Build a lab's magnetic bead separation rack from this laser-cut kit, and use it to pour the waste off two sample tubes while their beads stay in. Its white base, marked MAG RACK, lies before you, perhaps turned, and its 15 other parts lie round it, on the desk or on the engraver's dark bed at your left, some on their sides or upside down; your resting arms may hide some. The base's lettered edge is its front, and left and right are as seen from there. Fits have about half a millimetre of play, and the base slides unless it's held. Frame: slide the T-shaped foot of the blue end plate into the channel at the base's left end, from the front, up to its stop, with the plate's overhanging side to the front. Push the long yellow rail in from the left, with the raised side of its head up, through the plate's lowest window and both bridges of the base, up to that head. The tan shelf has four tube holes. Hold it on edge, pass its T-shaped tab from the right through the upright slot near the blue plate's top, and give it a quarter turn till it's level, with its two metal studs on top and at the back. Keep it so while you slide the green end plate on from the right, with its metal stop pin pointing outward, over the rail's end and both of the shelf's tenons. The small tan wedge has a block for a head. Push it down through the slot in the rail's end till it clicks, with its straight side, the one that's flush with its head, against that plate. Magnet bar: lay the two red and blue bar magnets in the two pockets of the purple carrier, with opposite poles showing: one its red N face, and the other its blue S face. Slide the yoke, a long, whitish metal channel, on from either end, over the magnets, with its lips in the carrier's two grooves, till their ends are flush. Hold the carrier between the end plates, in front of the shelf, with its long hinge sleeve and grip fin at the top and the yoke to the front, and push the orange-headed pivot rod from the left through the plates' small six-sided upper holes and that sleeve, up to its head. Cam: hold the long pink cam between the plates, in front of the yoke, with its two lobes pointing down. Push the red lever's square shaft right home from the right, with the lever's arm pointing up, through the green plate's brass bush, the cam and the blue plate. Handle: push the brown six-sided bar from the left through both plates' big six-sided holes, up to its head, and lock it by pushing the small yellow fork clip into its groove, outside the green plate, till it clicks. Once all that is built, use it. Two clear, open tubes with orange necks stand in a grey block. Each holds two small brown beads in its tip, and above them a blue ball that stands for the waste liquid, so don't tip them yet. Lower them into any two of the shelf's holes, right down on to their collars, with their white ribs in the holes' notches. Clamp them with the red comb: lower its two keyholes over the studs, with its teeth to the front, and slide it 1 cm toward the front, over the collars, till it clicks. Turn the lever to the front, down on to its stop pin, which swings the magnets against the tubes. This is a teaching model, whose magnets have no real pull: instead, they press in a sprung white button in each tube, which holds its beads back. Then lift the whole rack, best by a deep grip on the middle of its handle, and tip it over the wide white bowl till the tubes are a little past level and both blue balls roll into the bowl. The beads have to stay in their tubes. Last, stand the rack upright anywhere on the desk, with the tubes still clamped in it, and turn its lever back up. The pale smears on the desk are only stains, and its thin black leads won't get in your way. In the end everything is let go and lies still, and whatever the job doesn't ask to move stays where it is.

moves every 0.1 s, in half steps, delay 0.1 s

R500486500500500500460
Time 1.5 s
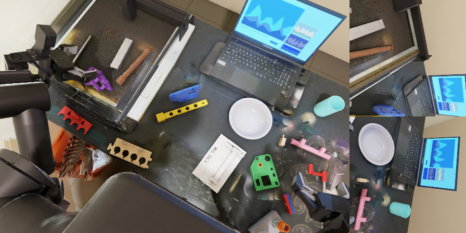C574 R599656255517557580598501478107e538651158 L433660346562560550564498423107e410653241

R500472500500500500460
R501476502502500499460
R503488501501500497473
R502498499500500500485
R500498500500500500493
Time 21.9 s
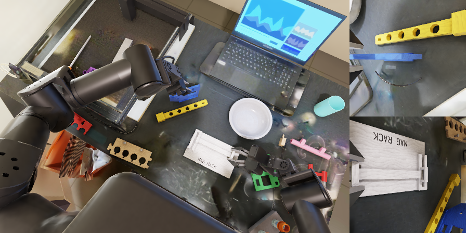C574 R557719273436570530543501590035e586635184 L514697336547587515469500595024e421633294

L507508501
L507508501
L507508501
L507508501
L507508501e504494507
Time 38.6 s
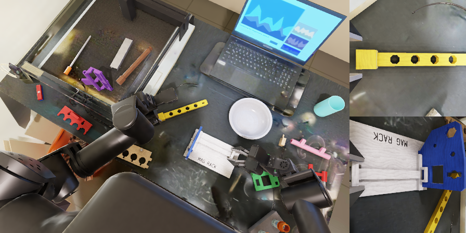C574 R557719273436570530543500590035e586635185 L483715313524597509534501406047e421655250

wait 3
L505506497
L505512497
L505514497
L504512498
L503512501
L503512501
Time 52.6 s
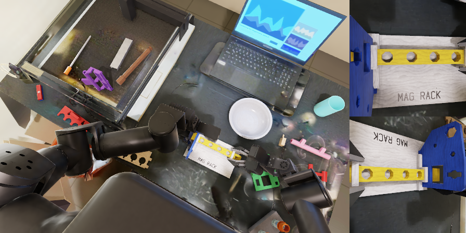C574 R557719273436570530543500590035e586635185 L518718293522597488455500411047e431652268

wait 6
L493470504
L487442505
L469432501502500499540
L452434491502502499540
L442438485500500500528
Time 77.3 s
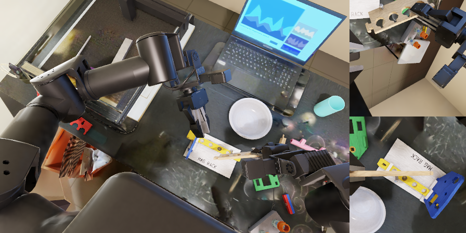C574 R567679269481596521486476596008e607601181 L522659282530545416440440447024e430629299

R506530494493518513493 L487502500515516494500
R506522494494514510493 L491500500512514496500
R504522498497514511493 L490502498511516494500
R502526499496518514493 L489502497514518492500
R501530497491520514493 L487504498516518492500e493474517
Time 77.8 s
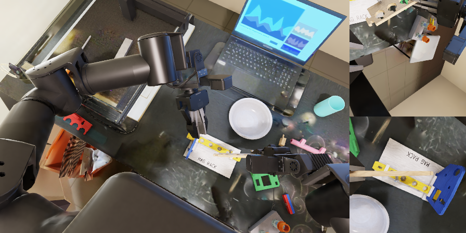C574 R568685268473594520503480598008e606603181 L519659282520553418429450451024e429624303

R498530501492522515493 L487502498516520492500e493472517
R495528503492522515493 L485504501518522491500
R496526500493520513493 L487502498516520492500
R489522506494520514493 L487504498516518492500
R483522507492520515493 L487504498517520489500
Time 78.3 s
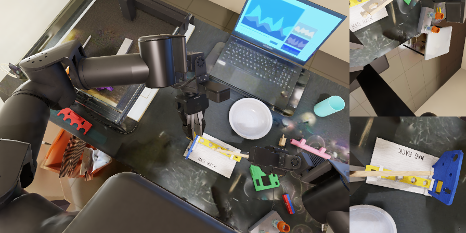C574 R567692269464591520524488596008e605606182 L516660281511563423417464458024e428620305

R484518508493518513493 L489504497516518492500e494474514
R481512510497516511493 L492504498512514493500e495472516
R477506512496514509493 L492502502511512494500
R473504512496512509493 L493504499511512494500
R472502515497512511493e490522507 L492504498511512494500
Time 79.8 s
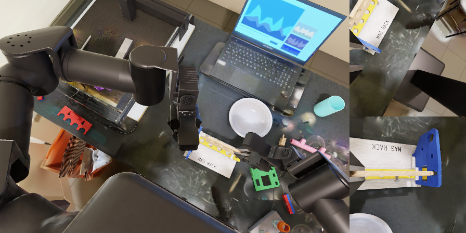C574 R558697273455586522544501590008e602614186 L507665280500593462400500500024e422609310

R498506501 L487510498528524489500e493478508
R498506501 L487510500531524490500
R497504499 L487512498531524490500
R497504499 L486514496530524493500
R497504499 L487514498530522493500
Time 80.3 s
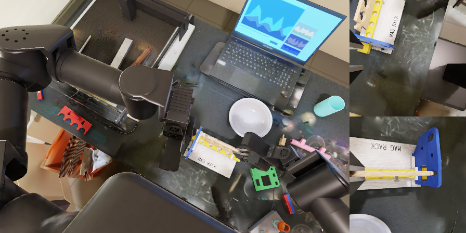C574 R557697274455586522544501590008e602614187 L505668280503599486402506520024e421606311

R496504502 L489514497531520495500
R496504502 L488516495531520495500
R498504501 L494518492531520495500
R498506501 L494522492530520497500
R498504501 L501526488518512500500e527500504
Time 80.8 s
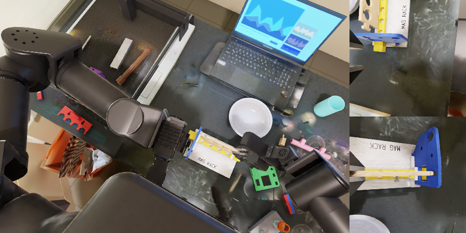C574 R557698274455586522544501590008e601615187 L503672281510598518409502541024e422606311

L509528486e527500504
R499502498 L516524496
L516524496
L514526492
R500502500 L515528490
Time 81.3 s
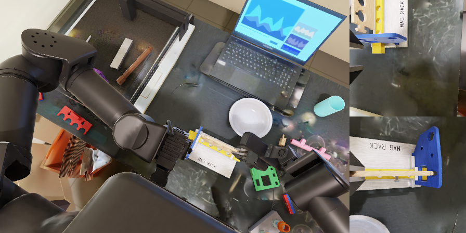C574 R556699274455586522544501590008e601615187 L505679280510597523410499544024e428608311

L514528492
R498502501 L514526492
L515522494e522502499
L515518494e523500501
L515514499
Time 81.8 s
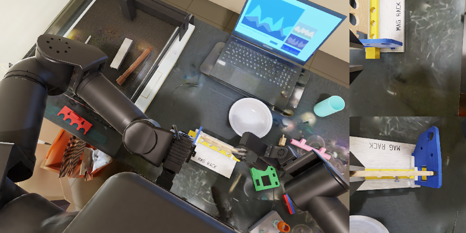C574 R556699274455586522544501590008e601615187 L508685278510597523410499544024e432611310

L515512499
L512512496
L511512494
L510512497
R500502500 L510512497
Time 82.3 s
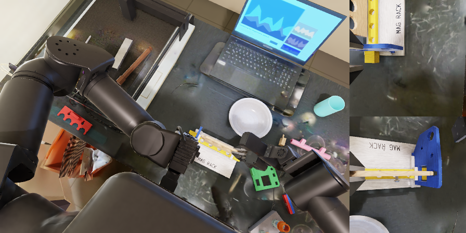C574 R556699274455586522544500590008e601615187 L512687278510597523410499544024e436612310

L509510495
L507508496
L507508496
L507508496
L507508496
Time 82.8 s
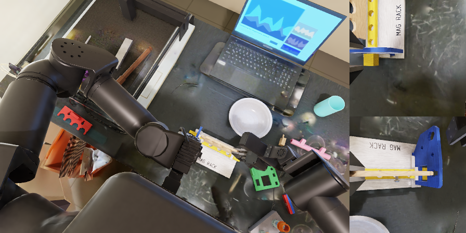C574 R556699274455586522544501590008e601615187 L513689278510597523410499544024e438613309

L507508496
L507508496
L507510496
L507510496
L506508494
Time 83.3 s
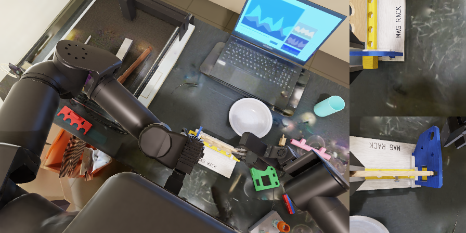C574 R556699274455586522544501590008e601615187 L515691278511597523410499544024e440614309

L506508494
L503506496
L501504497
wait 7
L502504499
L503506501
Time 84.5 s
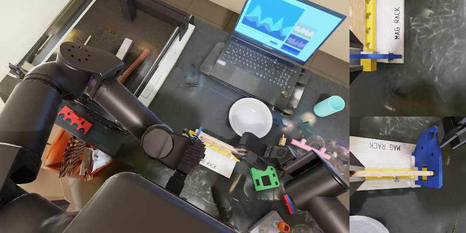C574 R556699274455586522544501590008e601615187 L516692277511597523410499544024e441614308

L503508501499502498500
L503508501
L499508503
L499508503
L499508503
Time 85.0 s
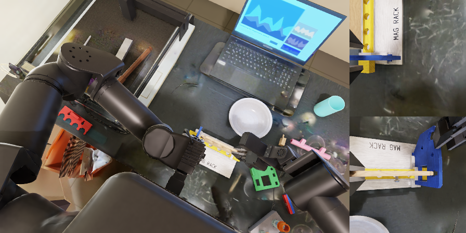C574 R556699274455586522544501590008e601615187 L517694277511597522410500545024e441615308

L502508504
L502508504
L501508502
L501508502
L501508502
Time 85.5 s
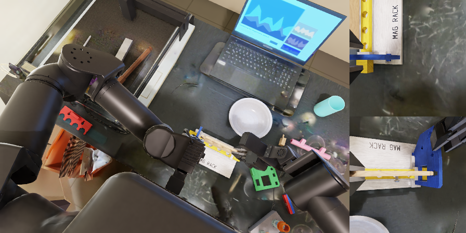C574 R556699274455586522544501590008e601615187 L517696278511597522410500544024e441615308

L502508504
L502508504
L501506502
L501506502
L503508501
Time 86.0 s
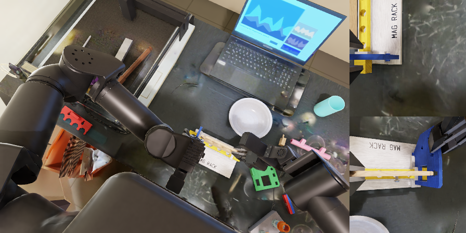C574 R556699274455586522544501590008e601615187 L517698278511597522410500544024e441616307

L502508504
L502508504
L502508504
L501508502
L501508502
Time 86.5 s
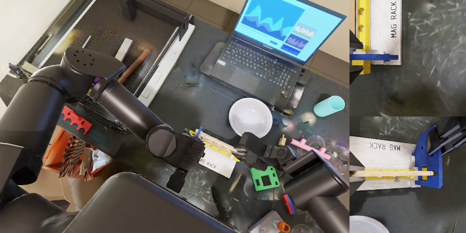C574 R556699274455586522544501590008e601615187 L517700279511597522410500544024e442617307

L502510504
L502510504
L501506502
L501506502
L504506503
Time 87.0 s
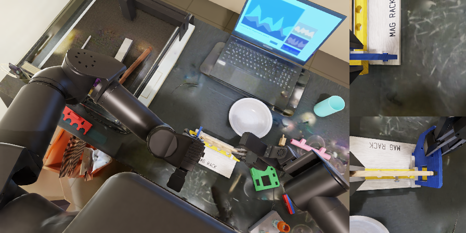C574 R556699274455586522544501590008e601615187 L517703279511597522410500544024e442617307

L501506502
L500502500500500500476
L500500500500500500476
L501498502502500499487
L501498502502500499493
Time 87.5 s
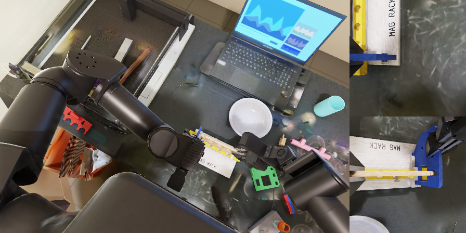C574 R556699274455586522544501590008e601615187 L518704279511597522410500545008e442618307

L501500502500500500493
L501500502500500500493
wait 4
R497502499
R496502500502502499493
R492502502
R489500501
R488500504
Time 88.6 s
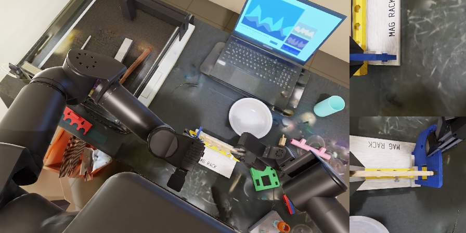C574 R556700274456587523545500589008e601616187 L518704279511597522410500545008e442618306

R488500504
R490498503
R490498503
R489498506
R488498507
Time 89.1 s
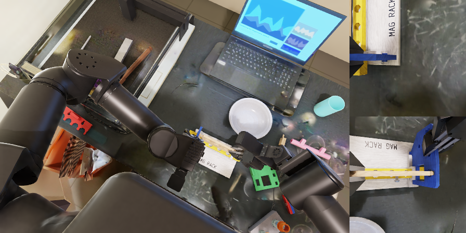C574 R554700275456587523545500589008e600616188 L518704279511597522410500545008e442618306

R484498508
R500500500500500500493
R500500500
hold
hold
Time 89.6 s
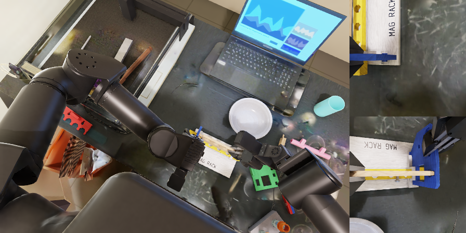C574 R553700275456587522546500589008e600617189 L517704280511597522410500544008e442618307

hold
R504498500
R507494501499498498493
R509492500
R505494502
hold
R495498503
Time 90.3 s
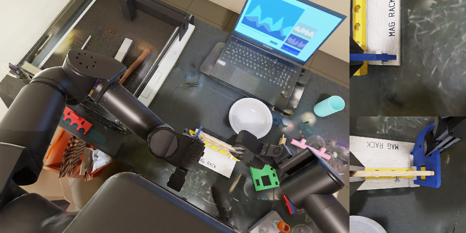C574 R555699275456587522545500589008e600616189 L517704280511597522410500544008e442618307

R491498505
R489498506
R489498506
R488496507
R488496507
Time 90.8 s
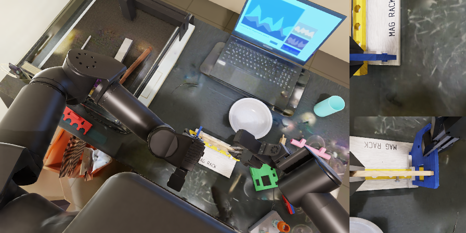C574 R553700276457588521545501589008e600617190 L517704280511597522410500544008e442618307

R489496508
R500500500500500500493
hold
hold
hold
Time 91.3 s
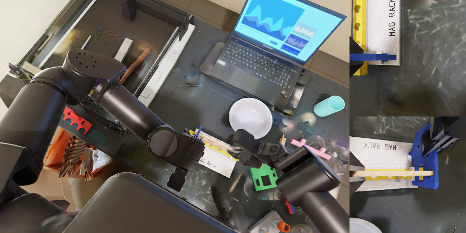C574 R553700276457588521545501589008e600617190 L517704280511597522410500544008e442618307

R504496500
R506494499502498499493
R506492499
R503494501
R498496501
R493496504
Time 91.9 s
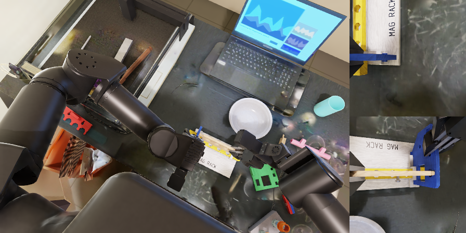C574 R554699275457588521545500589008e600616190 L517704280511597522410500544008e442618307

R489496506
R488496507
R486496508
R484496508
R485494510
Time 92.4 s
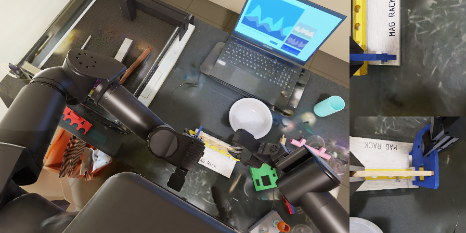C574 R553699276457588521545501589008e600617191 L517704280511597522410500544008e442618307

R489494508
R494494506
R496494505
R496496505
R496496505
R496494505
R496494505
R496494505
R496496505
R496496505
R496496505
R496496505
R496496505
R497496504
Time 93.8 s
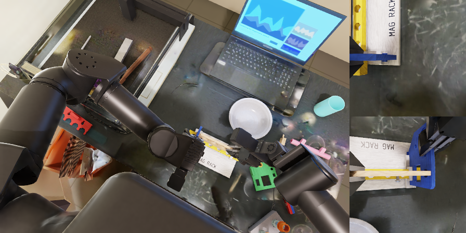C574 R551699277457588521545501589008e600617191 L517704280511597522410500544008e442618307

R498496501
R498496501
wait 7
R500502500
R496502502
R493502504
R491502505
R495504503
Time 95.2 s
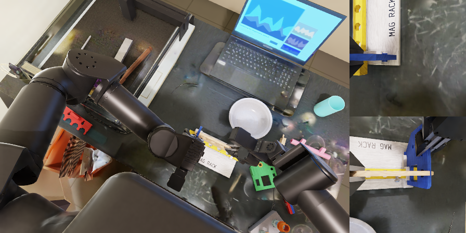C574 R550698277457588521545500590008e600617192 L518704280511597522410500544008e442618307

R495504503
R500500500
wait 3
R498504501
R498508501499500498493
R498508501504500495493
R498508501510500493493
R497506499514500492493
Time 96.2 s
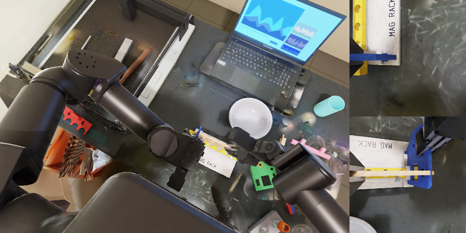C574 R550699278459588523544498590008e599617192 L518704280511597523410500544008e442618307

R496506497516500492493
R496504497518500491493
R495504496519500492493
R495504496519500492493
R495504496519500490493
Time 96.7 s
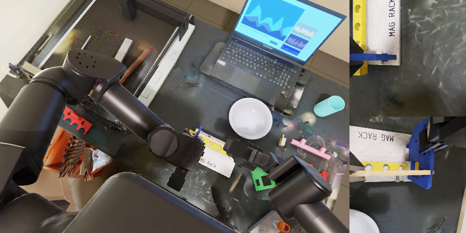C574 R550699278466586537544480588009e600617186 L518704280511597523410500544008e442618307

R495502496523500488493
R495500496526500489493
R495502496527500488493
R495504496529500487493
R494504494530500484493
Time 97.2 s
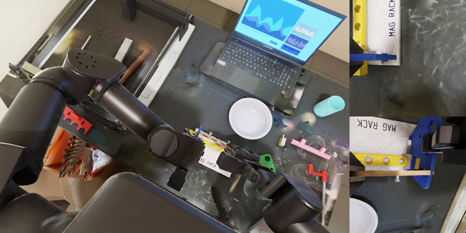C574 R550699278475579556540456580008e600617179 L518704280511597523410500544008e442618307

R494504494530500484493
R494504494531500486493 L500500496
R496506493531500486493 L500498496
R496506493531500486493 L500498496
R494506494530500484493 L500500496
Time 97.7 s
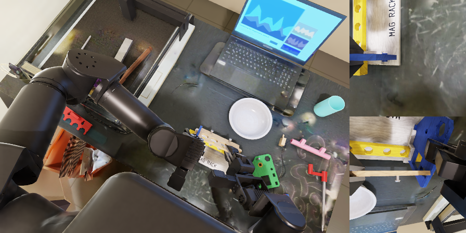C574 R550699277485564576533431565008e598619174 L518704280511597523410500544008e442618307

R494508494530500484493 L500500496
R495508496530500484493 L500500496
R495508496530498484493 L500500496
R495508496531498486493 L500500496
R495506496531500486493 L500500496
